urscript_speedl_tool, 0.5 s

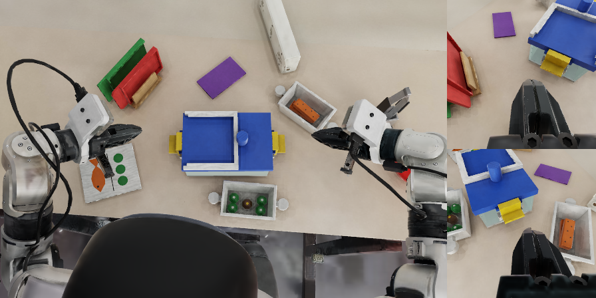R 163 592 210, -75 57 33, 39 -2 92, 0. L -152 593 220, 72 56 41, 50 -1 -87, 0. Camera 682, 0 95 30, 100 0 0

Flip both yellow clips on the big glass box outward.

speedl(in_tool([0.011, -0.008, 0.012, 0.13, -0.02, -0.07]), a=5) # right
rq_move(255) # right
speedl(in_tool([0.005, 0.026, 0.007, -0.11, -0.02, 0.08]), a=5) # left
rq_move(255) # left
